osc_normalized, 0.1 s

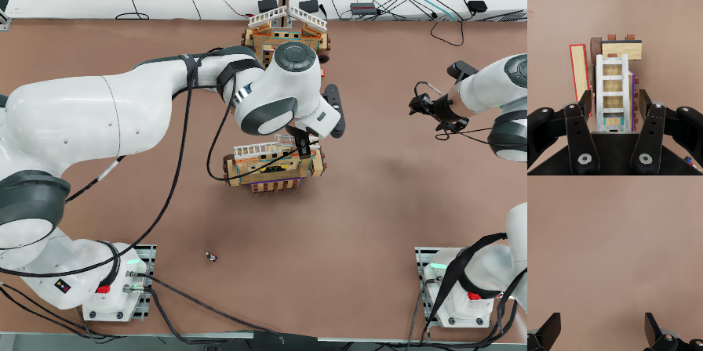R 419 -410 202, 25 5 -97, -49 -86 -17, 88. L 309 -36 264, -1 -14 -99, -99 -12 2, 55. Camera -49 58 1044, 33 1 -95, 1 -100 -1

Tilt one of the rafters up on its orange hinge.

[0.000, 0.000, 0.000, 0.000, 0.000, 0.000, -1.00, 0.000, 0.001, -0.003, 0.002, 0.001, 0.005, -0.25]
